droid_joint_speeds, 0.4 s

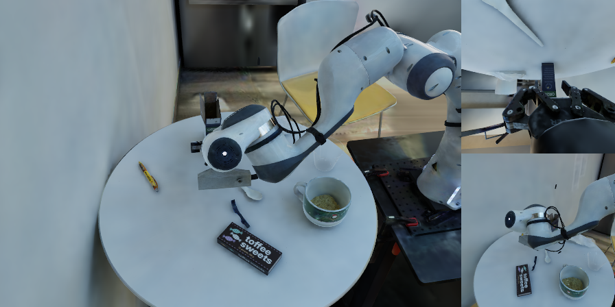R joints 0 43 12 -72 -58 94 118, 716 -102 92, -7 -77 -64, 100 -8 0, 64. Camera 847 787 922, -14 -71 -69, -98 18 1

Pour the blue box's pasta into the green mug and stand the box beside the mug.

[-0.08, 0.01, -0.04, -0.07, -0.03, 0.12, 0.00, 0.00]
